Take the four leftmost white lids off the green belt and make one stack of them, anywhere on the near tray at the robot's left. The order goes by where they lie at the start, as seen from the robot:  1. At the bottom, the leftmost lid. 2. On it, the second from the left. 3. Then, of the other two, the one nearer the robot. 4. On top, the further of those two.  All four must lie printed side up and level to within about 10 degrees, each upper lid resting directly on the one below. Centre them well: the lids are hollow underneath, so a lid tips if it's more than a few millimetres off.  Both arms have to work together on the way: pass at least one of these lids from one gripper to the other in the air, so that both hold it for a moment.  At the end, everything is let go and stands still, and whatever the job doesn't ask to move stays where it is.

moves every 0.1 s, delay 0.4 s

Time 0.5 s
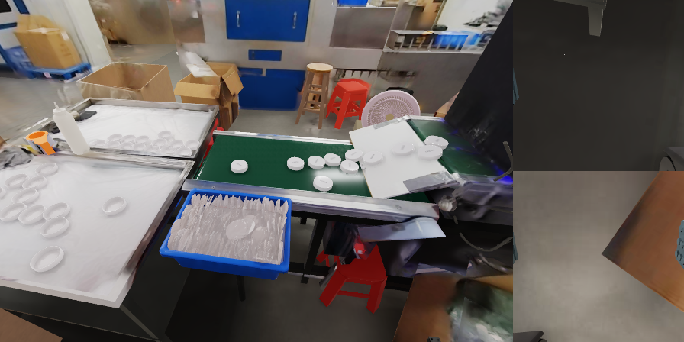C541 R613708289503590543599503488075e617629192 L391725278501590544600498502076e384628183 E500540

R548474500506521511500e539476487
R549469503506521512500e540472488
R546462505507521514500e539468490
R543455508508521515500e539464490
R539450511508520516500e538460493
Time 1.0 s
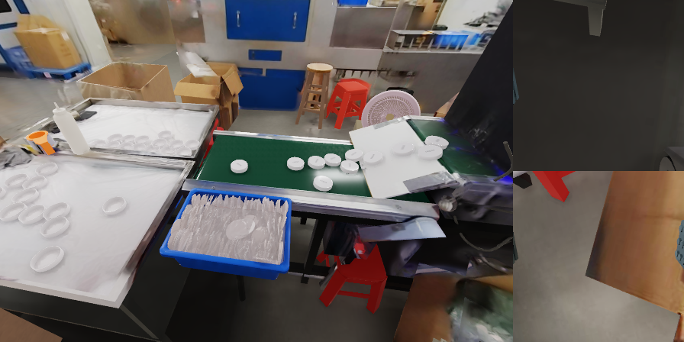C541 R636700288502587550585525453075e636620185 L391725278501590544600498502076e384628183 E500540

R533444514508520517500e536456495
R527440517508518517500e533453498
R519438519508516518500e530451501
R511436520508515519500e527450503
R503436521507513519500e523449506
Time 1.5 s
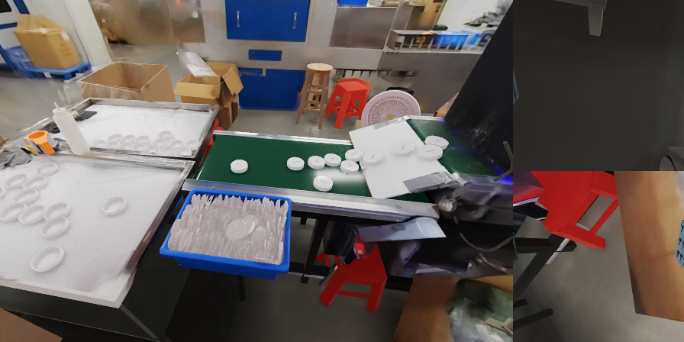C541 R659676292500579562548554431075e657601180 L391725278501590544600498502076e384628183 E500540

R495438522506511520500e519450510
R487441522504509520500e515452513
R481445521503508520500e512453515
R477449520503507520500e508456515
R474455517501505518500e505460516
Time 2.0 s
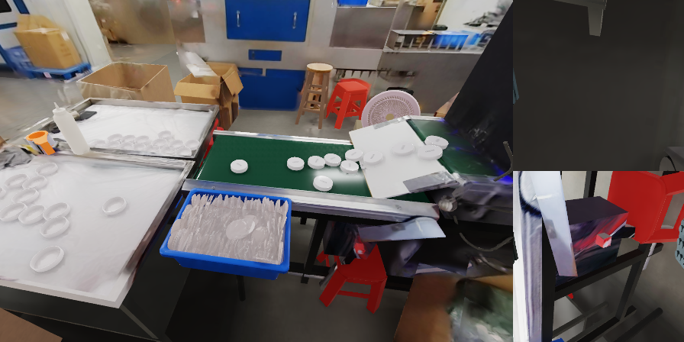C541 R666645301494568573507573432075e671577181 L391725278501590544600498502076e384628183 E500540

R472460515500504517500e503463517
R472466513499504516500e501467516
R473473510498503514500e499472515
R476477508499502512500e499477513
R480483506499501509500e498482511
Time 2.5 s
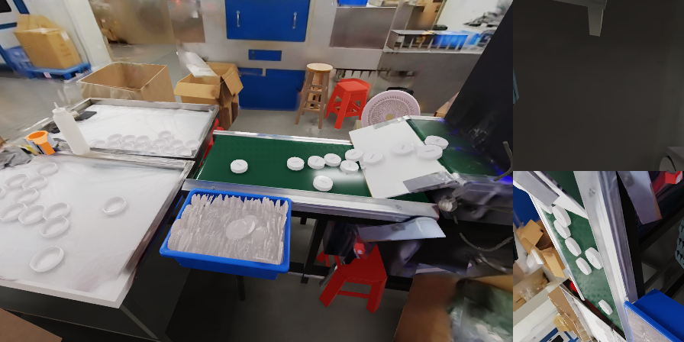C541 R654614313479558579465571439075e677551190 L391725278501590544600498502076e384628183 E500540

R485491504498501507500e498487509
R492495502498501504500e498493505
R497498500e498497502
hold
hold
